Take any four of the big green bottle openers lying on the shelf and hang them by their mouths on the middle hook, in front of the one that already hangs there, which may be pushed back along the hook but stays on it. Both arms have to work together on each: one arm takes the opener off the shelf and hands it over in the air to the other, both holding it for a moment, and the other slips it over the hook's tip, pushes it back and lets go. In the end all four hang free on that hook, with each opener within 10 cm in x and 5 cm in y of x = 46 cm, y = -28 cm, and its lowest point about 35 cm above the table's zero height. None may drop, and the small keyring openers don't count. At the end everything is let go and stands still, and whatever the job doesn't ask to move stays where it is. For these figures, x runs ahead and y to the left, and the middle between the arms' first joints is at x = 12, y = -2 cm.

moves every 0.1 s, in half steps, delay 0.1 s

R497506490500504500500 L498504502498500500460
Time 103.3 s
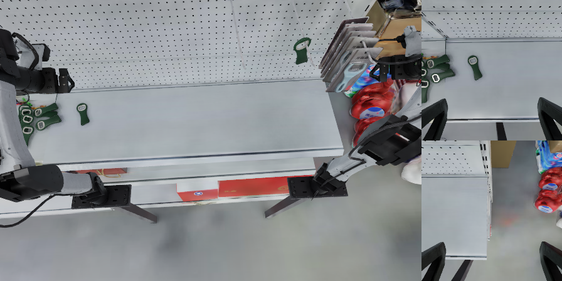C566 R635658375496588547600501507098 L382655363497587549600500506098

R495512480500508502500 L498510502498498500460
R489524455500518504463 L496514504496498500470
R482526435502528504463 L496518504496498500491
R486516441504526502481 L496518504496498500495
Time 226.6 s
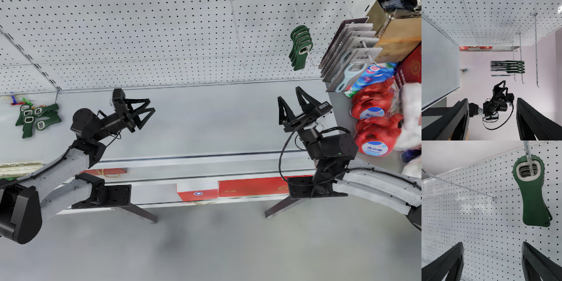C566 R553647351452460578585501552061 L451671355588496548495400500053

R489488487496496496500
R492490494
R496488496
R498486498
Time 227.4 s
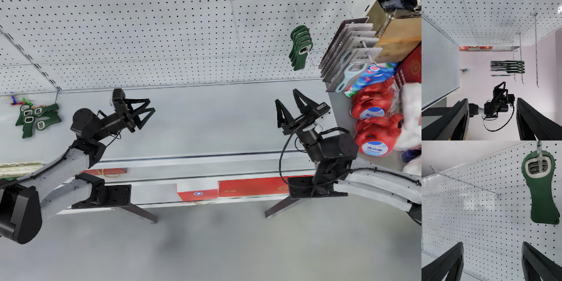C566 R551647349450463578584501554061 L451671355588496548495400500053

R498494498
hold
hold
hold
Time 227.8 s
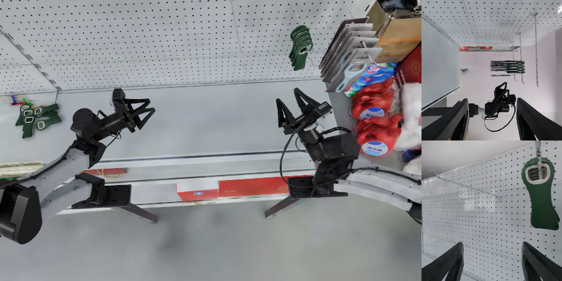C566 R551646349450463578584500554061 L451671355588496548495400500053

hold
hold
hold
hold
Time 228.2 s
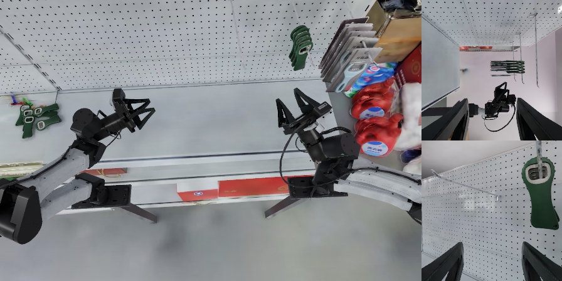C566 R551646349450463578584500554061 L451671355588496548495400500053

hold
hold
hold
hold
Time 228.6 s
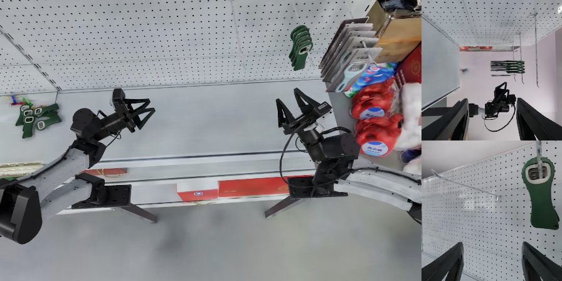C566 R551646349450463578584500554061 L451671355588496548495400500053

hold
hold
hold
hold
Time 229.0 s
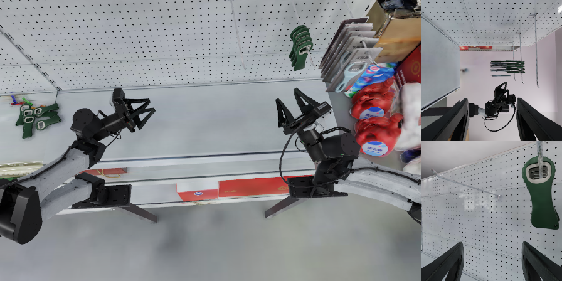C566 R551646349450463578584500554061 L451671355588496548495400500053

done
